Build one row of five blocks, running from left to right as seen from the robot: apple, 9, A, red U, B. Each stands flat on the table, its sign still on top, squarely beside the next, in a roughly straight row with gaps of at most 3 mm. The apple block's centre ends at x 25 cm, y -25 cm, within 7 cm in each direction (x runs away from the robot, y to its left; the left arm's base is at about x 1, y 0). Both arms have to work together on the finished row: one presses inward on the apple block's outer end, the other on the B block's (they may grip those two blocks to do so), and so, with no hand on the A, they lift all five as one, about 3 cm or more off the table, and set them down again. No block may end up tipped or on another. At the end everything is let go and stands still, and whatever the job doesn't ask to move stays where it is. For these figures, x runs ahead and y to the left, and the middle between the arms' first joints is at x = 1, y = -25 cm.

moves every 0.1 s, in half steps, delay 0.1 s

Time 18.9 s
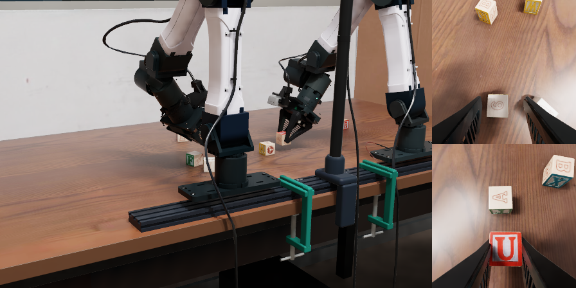C514 R544595619449581472449498586029 L490588586541578548572505431048

R494504496 L484498504
R494500496496502501500 L486496503
R493498498 L488496502
R494498500 L488496502
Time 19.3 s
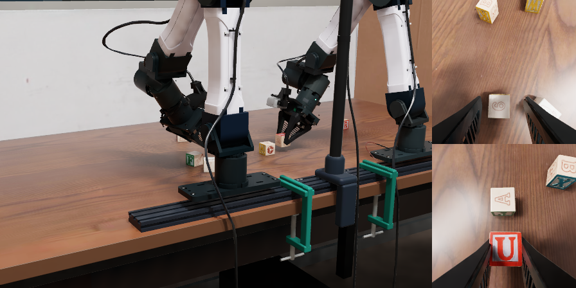C514 R544596618449581471449499586029 L490588586541578548572505431048

R494498500 L488496502
R494498500 L486494503
R494496500497500503500 L487494505503500503500
R493496498 L489496504
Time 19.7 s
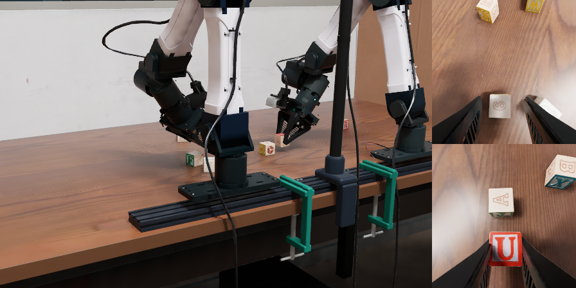C514 R543596619449581471449499586029 L489588587540577549572506431048

R495498498 L494498500
R497498497
hold
hold
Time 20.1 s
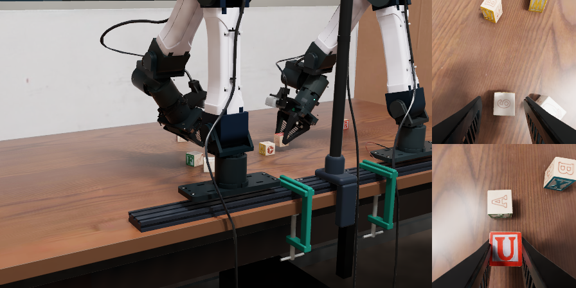C514 R543596619448580470449499586029 L488588587539577549572507431048

hold
hold
hold
hold
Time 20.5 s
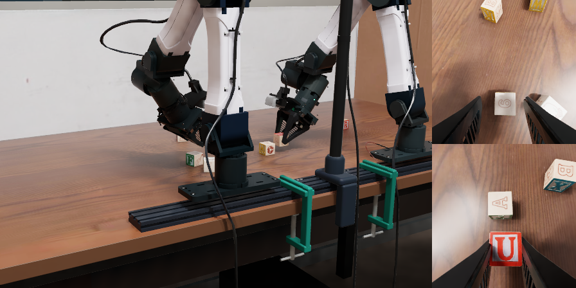C514 R542595619448580470449499586029 L488588587539577549572507431048

R499504496 L500506500
R495508491500498500500 L500512500
R494514485497496499500 L500524500497502497500
R495520481496496495500 L500532500497502497500
R497520482496496495500 L500536500494502496500
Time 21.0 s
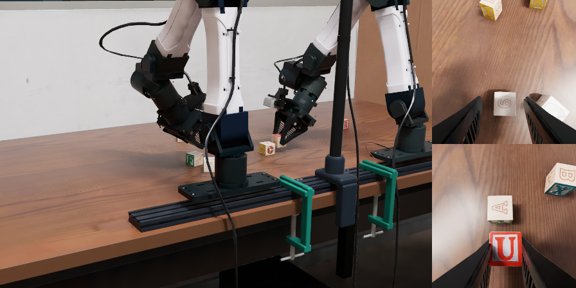C514 R541597617449580468447500585029 L488592587541578547572505430048

R496516484 L500534500496502495500
R499512492 L502532499496500495500
R502508495 L501528502497500497500
R507508495 L503522501
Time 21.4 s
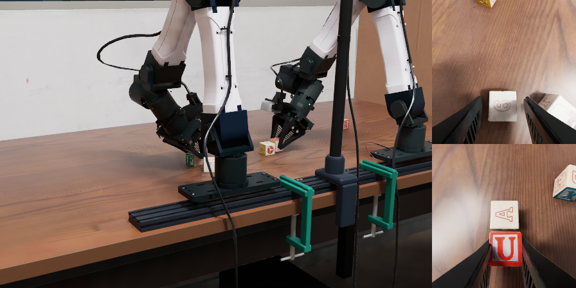C514 R539598616449580468446500584029 L488596587543578545571502430048

R507508495 L502520499497500497500
R505508496 L502512499
R507510495 L503508501
R507508495499500496533 L501504504503500501495
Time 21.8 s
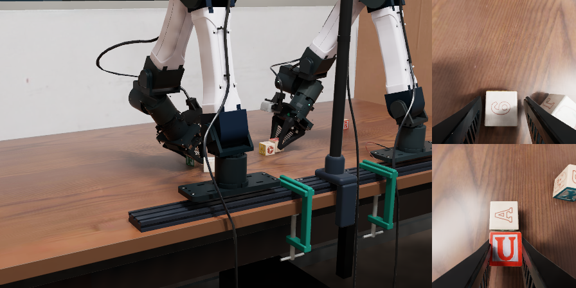C514 R539599615449580468447500585029 L488598586544579544571499430048

R507506495500500496533 L501502504503502501495
R507504497501500497518 L503504501500502500492
R506500498 L504504499500502500494
R506486500502500499500 L504504499500502500490
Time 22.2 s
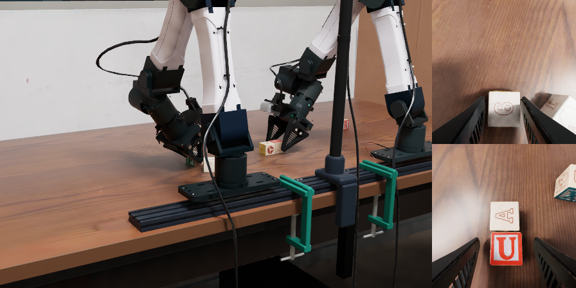C514 R539599615449580467446500584062 L488599587543579544571500430038

R507472502505500502500 L502502499500500500490
R508452510509500507500 L503500501500500500490
R512436519515500511500 L503498501502500499490
R530440527513514510500 L503484501503500501495
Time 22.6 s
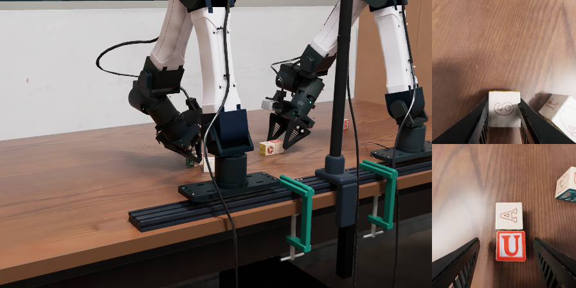C514 R541593615448580469447498585062 L488599587543579544571501430029

R548450531510528509500 L504470500506500504495
R557462536507542506500 L512454504508500505495
R551466543507548506500 L522440507508500505505
R549474550504552505500 L537438513508502505500
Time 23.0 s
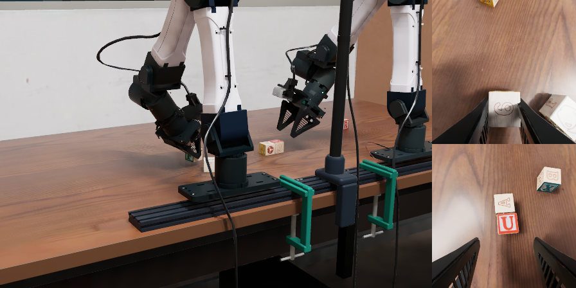C514 R549588620440578483464492593062 L489592588541578548570506429029

R549482550501552504500 L551440521508506505500
R549486550501554502500 L561462530505508502500
R549486550501554502500 L567484534499510498500
R546484553501552504500 L567496541497510497500
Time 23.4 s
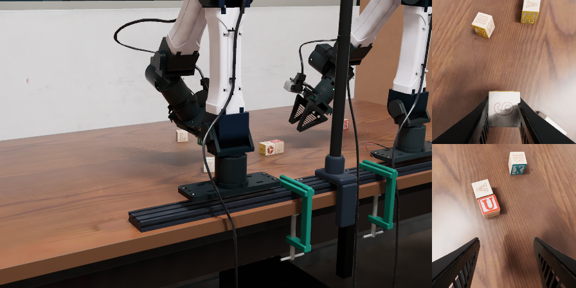C514 R555586626436577498486491599062 L498587592544577547565509424029

R544482558501550504500 L567496547495510498500
R537484550501542502500 L566496548495510498500
R531486542501534502500 L565496546496510500500
R525490531503526501500 L558498540496508500500
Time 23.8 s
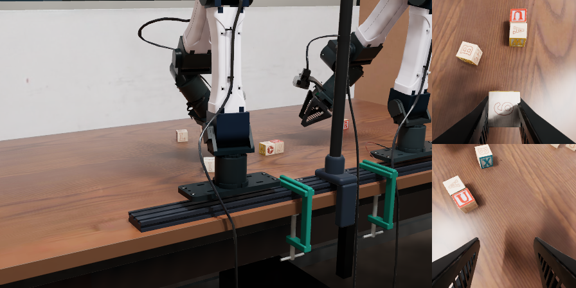C514 R560585633436576512508491599062 L510587599549577541557507418029

R520492524503520501500 L553502537496508500500
R515492516502514499500 L546508531497506499500
R511490513504510500500 L540512525500506500500
R511490511504508500500 L527508513
